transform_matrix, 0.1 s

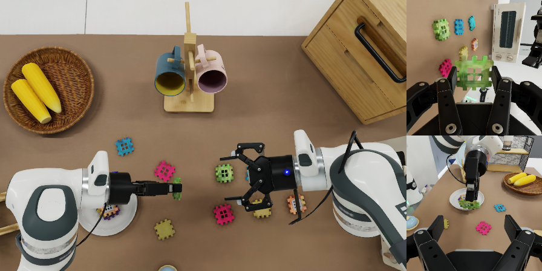R 484 -46 246, -8 93 -35, 100 9 1, 87. L 464 73 182, -2 -90 -43, -3 -43 90, 52. Camera 487 4 911, 15 -1 -99, -2 -100 1
right matrix: -0.036 0.996 -0.081 0.484 0.344 0.089 0.935 -0.046 0.938 0.006 -0.345 0.246; gripper: 0.087
left matrix: 0.999 -0.026 -0.020 0.464 -0.029 -0.433 -0.901 0.073 0.015 0.901 -0.434 0.182; gripper: 0.052

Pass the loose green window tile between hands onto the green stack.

right matrix: -0.028 0.997 -0.065 0.490 0.160 0.069 0.985 -0.003 0.987 0.018 -0.161 0.246
left matrix: 1.000 -0.021 0.014 0.476 0.009 -0.229 -0.973 0.072 0.023 0.973 -0.229 0.220; gripper: 0.042
